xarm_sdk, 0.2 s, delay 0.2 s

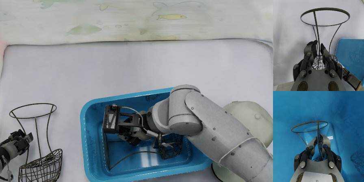R 370 72 101, -10 66 -74, 98 -8 -20, 8. L 367 345 90, 52 -25 -81, 24 -87 42, 8. Camera 239 29 919, 30 -1 -95, -2 -100 0
right.set_servo_cartesian([369.8, 71.9, 101.5, -164.8, -39.5, 75.5])
right.set_gripper_position(58)
left.set_servo_cartesian([367.2, 345.0, 89.9, 152.5, -23.5, 27.0])
left.set_gripper_position(59)

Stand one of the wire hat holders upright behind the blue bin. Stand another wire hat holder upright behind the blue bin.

right.set_servo_cartesian([372.1, 71.7, 140.6, -165.1, -39.9, 75.6])
right.set_gripper_position(0)
left.set_servo_cartesian([369.1, 345.9, 129.5, 152.3, -24.2, 27.0])
left.set_gripper_position(0)
